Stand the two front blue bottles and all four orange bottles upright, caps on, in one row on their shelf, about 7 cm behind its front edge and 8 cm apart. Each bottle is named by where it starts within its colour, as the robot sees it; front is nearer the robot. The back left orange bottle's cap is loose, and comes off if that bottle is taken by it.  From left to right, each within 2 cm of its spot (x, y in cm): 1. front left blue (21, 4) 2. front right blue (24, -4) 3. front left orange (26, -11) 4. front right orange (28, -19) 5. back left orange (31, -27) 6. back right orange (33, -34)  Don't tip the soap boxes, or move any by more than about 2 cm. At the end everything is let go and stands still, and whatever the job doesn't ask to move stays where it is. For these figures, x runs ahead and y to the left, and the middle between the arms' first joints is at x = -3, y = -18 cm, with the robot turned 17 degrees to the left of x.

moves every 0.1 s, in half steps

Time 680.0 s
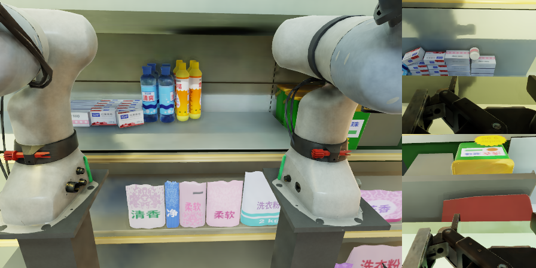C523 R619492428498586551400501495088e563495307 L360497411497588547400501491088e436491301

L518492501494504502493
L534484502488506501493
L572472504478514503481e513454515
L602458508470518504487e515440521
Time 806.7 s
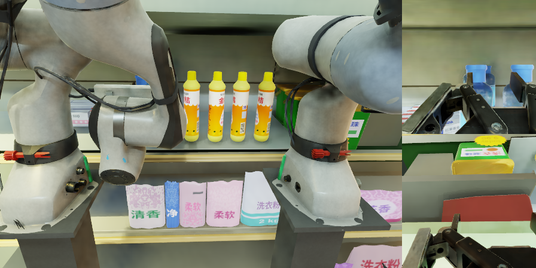C523 R619492428498586551400501495088e563495307 L456542443496466594600499504052e452457325

L497502478498492500500
L497502478498494502500
L497504482496494502500
L497504488
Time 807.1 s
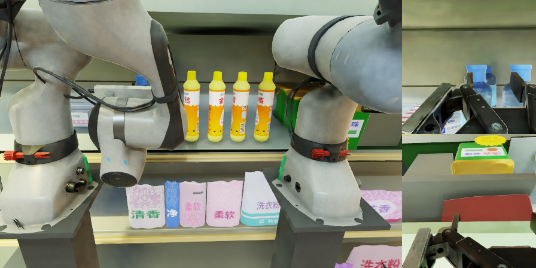C523 R619492428498586551400501495088e563495307 L456542441494467594600500506052e451456327

L496502494
L496502500
L496502504
L498500504
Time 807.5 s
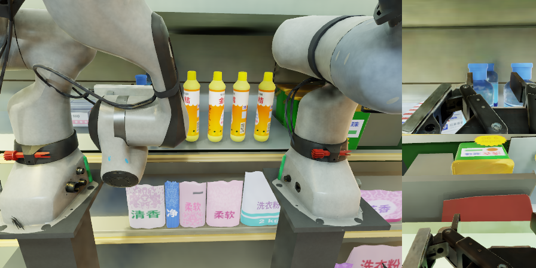C523 R619492428498586551400501495088e563495307 L456542440492468594600500508052e451453329

hold
hold
hold
hold
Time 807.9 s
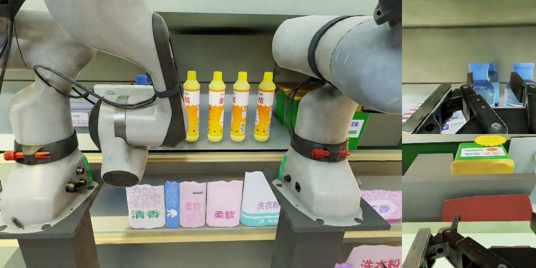C523 R619492428498586551400501495088e563495307 L456542440492468594600500508052e451453329

hold
hold
hold
hold
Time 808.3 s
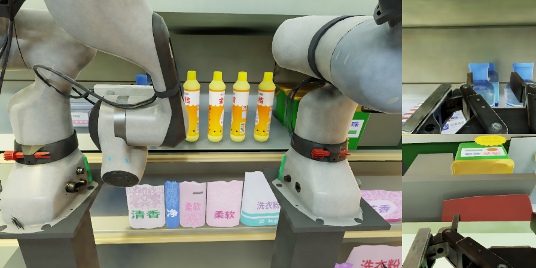C523 R619492428498586551400501495088e563495307 L456542440492468594600500508052e451453329

hold
hold
hold
hold
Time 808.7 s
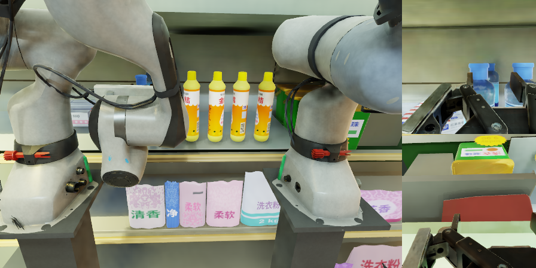C523 R619492428498586551400501495088e563495307 L456542440492468594600500508052e451453329

done
